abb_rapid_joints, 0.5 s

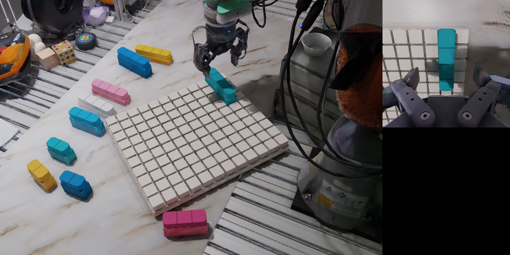R joints -23 18 0 -114 -1 48 12, 385 -167 113, -1 0 -100, -56 -83 0, 84. Camera 75 552 758, 33 -58 -75, -89 -45 -5
MoveAbsJ [-23.2,17.7,0.0,-114.0,-0.6,48.4,11.9], vmax, fine, tool0;
g_MoveTo 83.5;

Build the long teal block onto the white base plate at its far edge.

Stop;
